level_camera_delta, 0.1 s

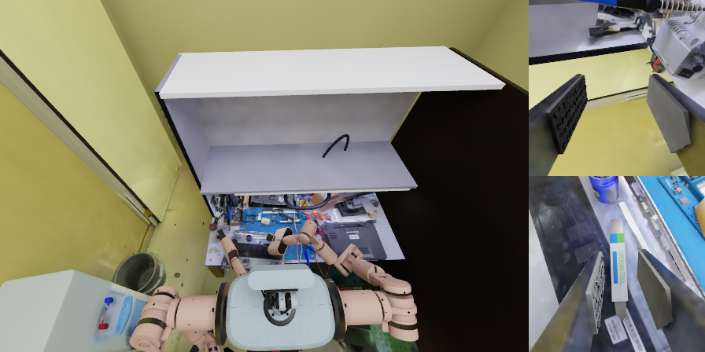R 0 1165 434, -52 82 25, 45 1 90, 27. L -260 1085 448, -52 28 81, 6 96 -29, 50. Camera 1241, -1 78 63, 100 1 0

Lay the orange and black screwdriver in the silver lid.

R500500500500500500499 L500500500
